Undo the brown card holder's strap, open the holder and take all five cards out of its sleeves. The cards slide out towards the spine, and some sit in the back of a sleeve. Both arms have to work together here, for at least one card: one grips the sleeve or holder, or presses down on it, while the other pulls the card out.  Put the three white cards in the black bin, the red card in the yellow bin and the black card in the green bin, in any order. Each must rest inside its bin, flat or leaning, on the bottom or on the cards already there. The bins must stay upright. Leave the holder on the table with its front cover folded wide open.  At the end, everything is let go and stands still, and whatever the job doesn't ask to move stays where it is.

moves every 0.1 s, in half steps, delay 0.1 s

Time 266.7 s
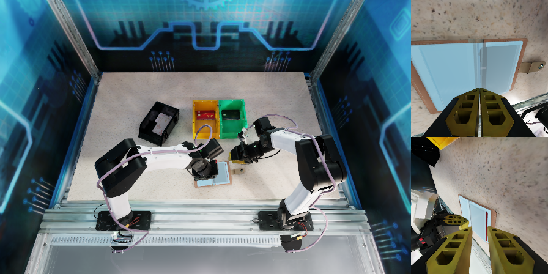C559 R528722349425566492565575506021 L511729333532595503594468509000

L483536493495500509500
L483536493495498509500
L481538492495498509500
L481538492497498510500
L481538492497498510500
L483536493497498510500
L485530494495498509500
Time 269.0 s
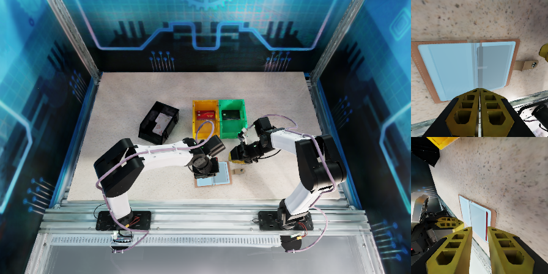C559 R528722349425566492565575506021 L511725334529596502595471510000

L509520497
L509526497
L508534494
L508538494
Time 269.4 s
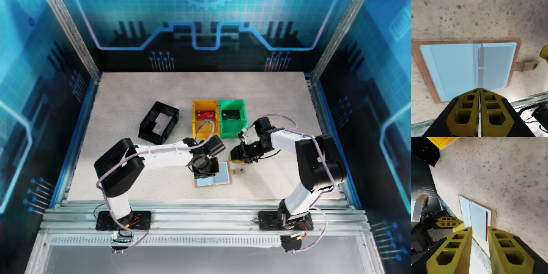C559 R528722349425566492565575506021 L510726334528596502595472511000

L507540496
L506538495
L502534494
L498532491
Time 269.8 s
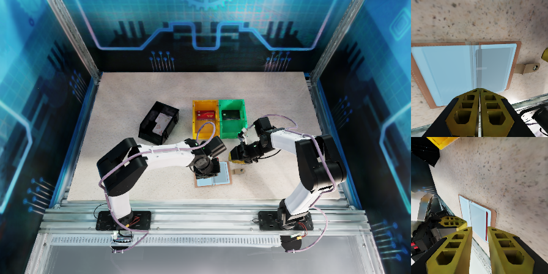C559 R528722349425566492565575506021 L512727334529596503595471511000

L493534489
L489540488
L484542489
L486540492
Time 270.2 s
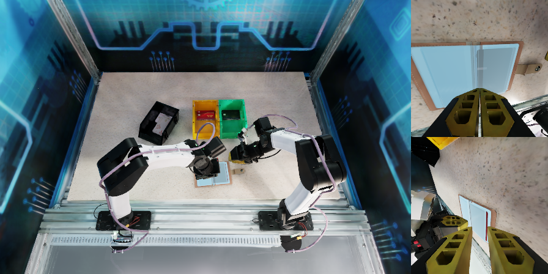C559 R528722349425566492565575506021 L511729334529596502595471511000

L490534493
L493530494
L492530493
L492530493
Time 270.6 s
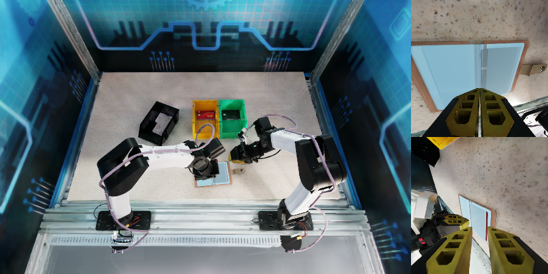C559 R528722349425566492565575506021 L511729334529596502595471511000

L492530493
L492530493
L492530493
L492530493
L492528493
L488534492
L484538491
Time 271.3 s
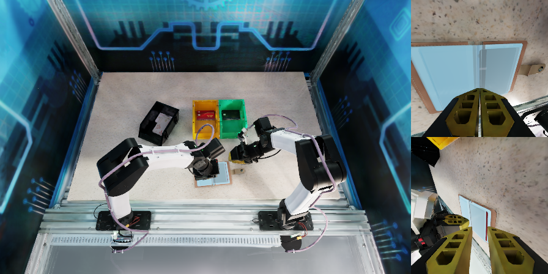C559 R528722349425566492565575506021 L511729334530595503595470511000

L480536490496502505500
L479532487496502507500
L477532485493502508500
L475532484493502508500
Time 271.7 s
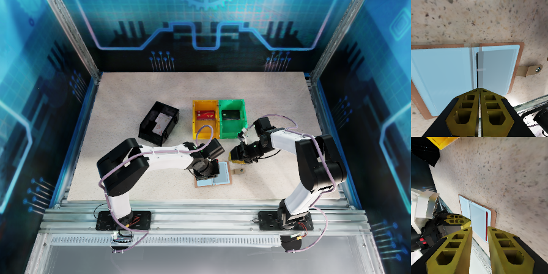C559 R528722349425566492565575506021 L512730335532595504594467510000

L475532484493502510500
L475532484493502510500
L477532485493502510500
L477532485493502510500
L481526488493502510500
L484518489493502510500
L488512492493502508500
L493506496495502509500
L497498497495502509500
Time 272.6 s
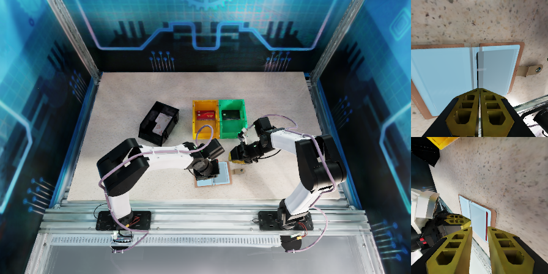C559 R528722349425566492565575506021 L512730334532595504594468510000

L502492501496502507500
L503482503496502505500
L502476501496502505500
L499484498496502505500
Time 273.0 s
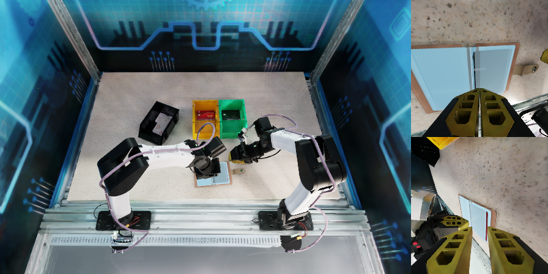C559 R528722349425566492565575506021 L513727335531595503595469511000

L495492496496502505500
L495498496
L497498497
hold
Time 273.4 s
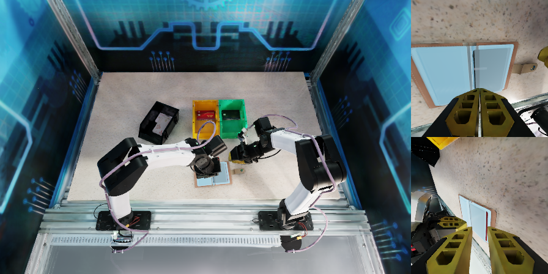C559 R528722349425566492565575506021 L512726335529596502595471511000

L502496501
L502496501
hold
hold
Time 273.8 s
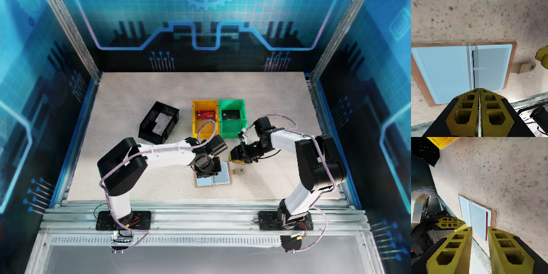C559 R528722349425566492565575506021 L513726335529596502595471511000

hold
hold
hold
hold
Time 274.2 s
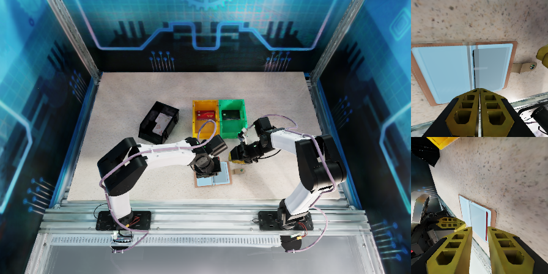C559 R528722349425566492565575506021 L512726335528596502595472510000

L501508498
L499514496497502503500
L498518493
L500516494
L500508494
L502506494
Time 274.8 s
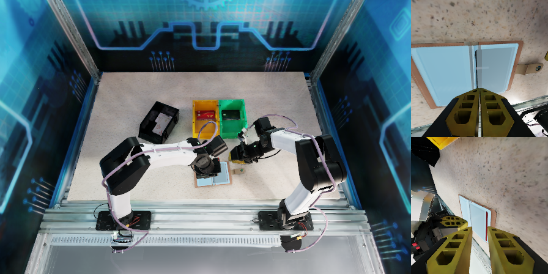C559 R528722349425566492565575506021 L512728334527596501596473510000

L500512494499500502500
L497518495497500503500
L497520495
L497514495
L501508496
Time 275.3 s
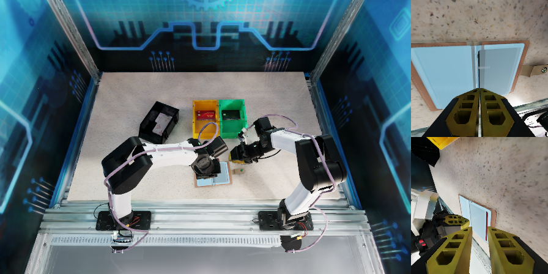C559 R528722349425566492565575506021 L511729334525597500596475510000

L501504496
L501504496
L501504496
L501504496
L499506496
L499504496
L499506496
L499506498
L499504498
L499504498
L499504498
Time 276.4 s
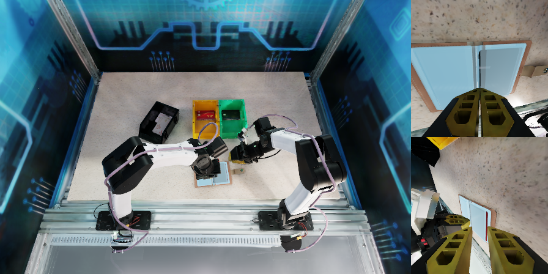C559 R528722349425566492565575506021 L511730334525597500596475510000

hold
hold
hold
hold
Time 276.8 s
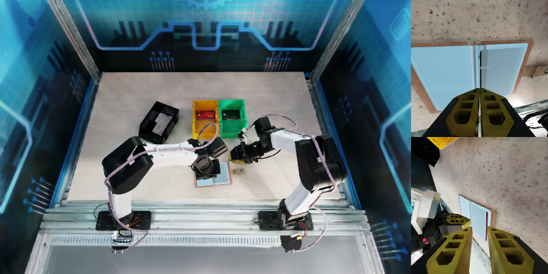C559 R528722349425566492565575506021 L511730334525597500596475510000

hold
hold
L496504499
L495510496
L493512496
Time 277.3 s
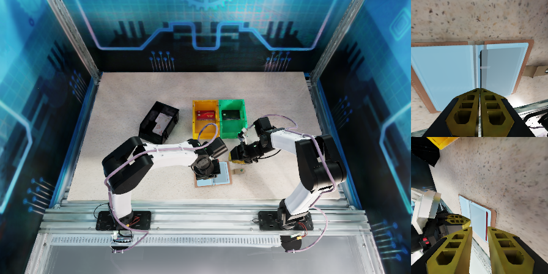C559 R528722349425566492565575506021 L511731334525597500596475510000

L489514495
L487516494
L483518493
L483516493
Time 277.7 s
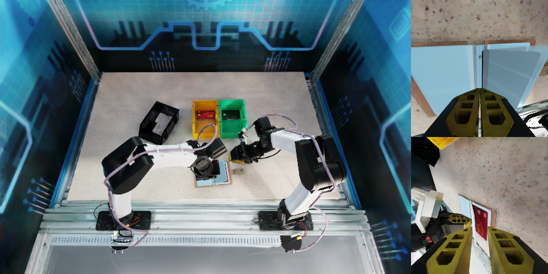C559 R528722349425566492565575506021 L511731334527596500596473510000

L483516493498500506500
L484516491498500508500
L484516491498500508500
L483516493498500508500
L483516493498500508500
L483516493498500508500
L483516493498500508500
R482508497 L483516495498500508500
R466516494 L483516493498500508500
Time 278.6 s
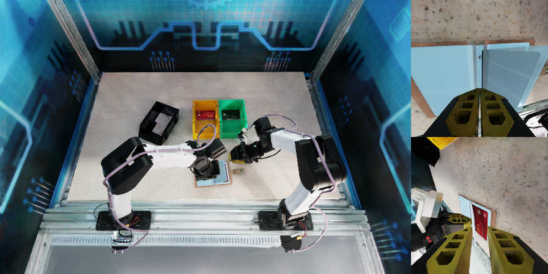C559 R528722349425566492565575507021 L511731334528596501596473510000

R453520490 L483516493498500508500
R452524492 L483516493498500508500
R456520500 L483516493498500508500
R459518504501508498500 L483516493498500508500
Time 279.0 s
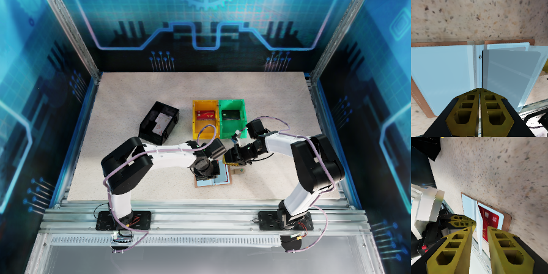C559 R521723346424564490564576509021 L511731334528596501596473510000

R474516509501508496500 L490486497498500508500
R486514511501508496500 L500458500498500508500
R497514512501506496500 L502456501498500506500
R498512508502504494500 L503462503
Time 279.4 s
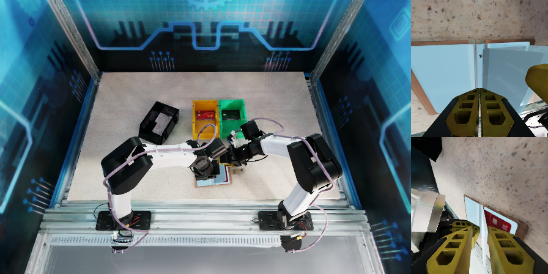C559 R516723346423564491563577507021 L512729334526596500596474510000

R496510505500504494500 L498476499
R495508503500504494500 L469470499502498492500
R494504505502504492500 L446458505506498481500
R496504505502504492500 L436452504508498473500
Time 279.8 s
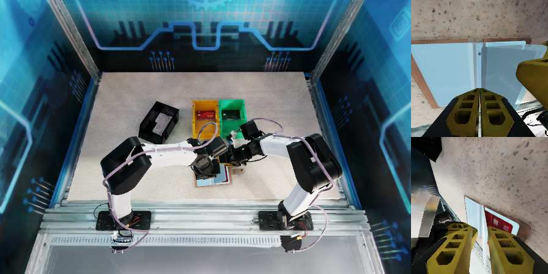C559 R516723346424564490564577506021 L507729332525597498596475512000

R496500507504504493500 L438444513512500466500
R496498507504504495500 L448448514513504462500
R493496508504504495500 L445458511513508464500
R489488503506504485515 L439464507512508466500
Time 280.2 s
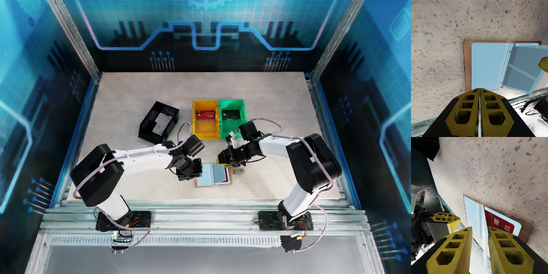C559 R515724345425565490565576506021 L494725332535594500592465515000

R484480499507504477515 L440464505513510464500
R480470498509504469508 L439466503513510464500
R475462505511506464500 L467468505512512472500
R475466507511508455500 L497470503512514481500
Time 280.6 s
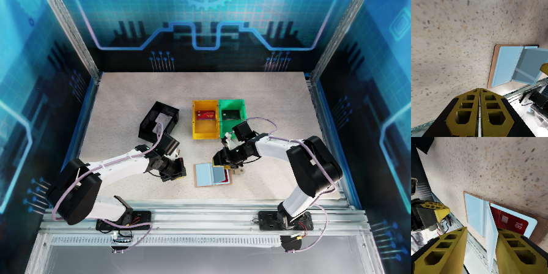C559 R511721342432573489572569509035 L479724333548588503586452518000

R475478507510508451500 L516472503512514487500
R477486508510510447500 L515476505512510489500
R479500508508512444500 L513478506511508491500
R481518507506514439500 L513478506511508491500
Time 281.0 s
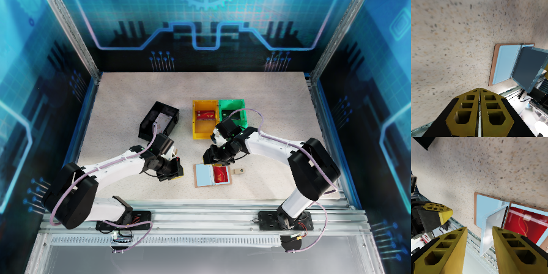C559 R502716342447585493583553515035 L480723333551586502585450514000

R482534505506514439500 L511480505509506492500
R480538504507514442500 L507486504506504493500
R495530509507514456500 L505492504
R511518512507512471500 L503496503
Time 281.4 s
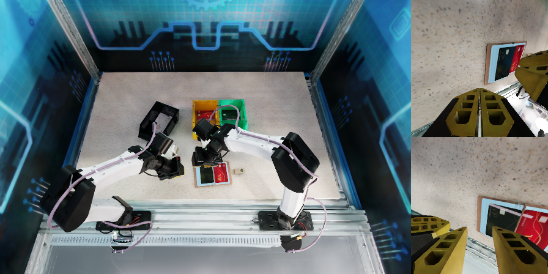C559 R495719341465593494592536515035 L481721333553584504584447510000

R545500509513498483500 L506498502
R560486508521482494500 L512500503
R573478501525466499500 L516500503
R576468504532458505500 L520502504
